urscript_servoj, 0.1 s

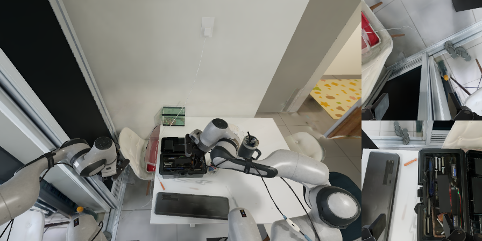R joints 94 -65 -69 -142 -50 114 -34, 413 -124 270, 3 31 -95, 100 -1 2, 89. L joints 120 51 -122 -155 61 110 74, 381 347 217, 11 21 -97, -89 46 0, 89. Camera -88 -31 1146, 69 -3 -73, -3 -100 2
servoj([1.6409, -1.1284, -1.2078, -2.4774, -0.8711, 1.9877, -0.5957]) # right
rq_move(1) # right
servoj([2.0944, 0.8966, -2.1298, -2.7118, 1.0574, 1.9215, 1.2868]) # left
rq_move(0) # left

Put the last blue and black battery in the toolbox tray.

servoj([1.5945, -1.1604, -1.1691, -2.4932, -0.8336, 1.9304, -0.6188]) # right
